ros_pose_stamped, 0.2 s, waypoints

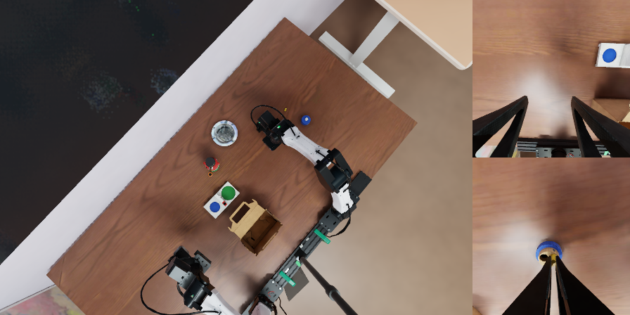R 411 -297 34, 4 0 -100, -9 -100 0, 8. L 328 284 183, 25 1 -97, -1 -100 -1, 62. Camera 358 -5 1345, 10 -9 -99, -75 -66 -1
right_pose: {position: {x: 0.4109, y: -0.2967, z: 0.0343}, orientation: {x: 0.999, y: -0.045, z: 0.022, w: 0.001}}
right_gripper: {position: 0.0075}
left_pose: {position: {x: 0.3277, y: 0.2840, z: 0.1831}, orientation: {x: -0.992, y: 0.006, z: -0.125, w: 0.005}}
left_gripper: {position: 0.0617}

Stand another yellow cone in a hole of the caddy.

right_pose: {position: {x: 0.4100, y: -0.2983, z: 0.0606}, orientation: {x: 0.998, y: -0.051, z: 0.043, w: 0.004}}
right_gripper: {position: 0.0041}
left_pose: {position: {x: 0.3277, y: 0.2840, z: 0.1831}, orientation: {x: -0.992, y: 0.007, z: -0.124, w: 0.004}}
left_gripper: {position: 0.0607}
